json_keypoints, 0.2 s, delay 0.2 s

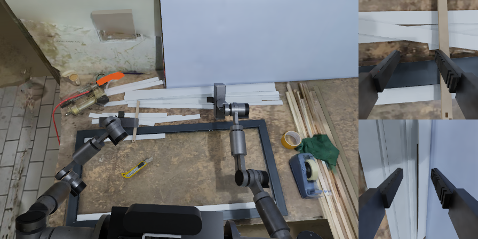R 731 -186 73, 68 5 -73, 72 7 69, 36. L 550 259 63, 42 1 -91, 4 -100 1, 44. Camera -10 -31 1221, 46 2 -89, 5 -100 0
{"right": {"points": [649.2, -191.8, 160.5, 711.2, -188.0, 54.2, 751.4, -184.1, 92.3]}, "left": {"points": [499.5, 257.7, 171.9, 551.6, 226.8, 63.5, 549.2, 290.5, 63.0]}}

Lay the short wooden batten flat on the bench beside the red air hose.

{"right": {"points": [649.2, -191.9, 160.5, 711.0, -188.2, 53.9, 751.8, -184.3, 92.5]}, "left": {"points": [533.3, 220.1, 152.3, 593.4, 192.0, 47.6, 590.9, 253.9, 47.9]}}
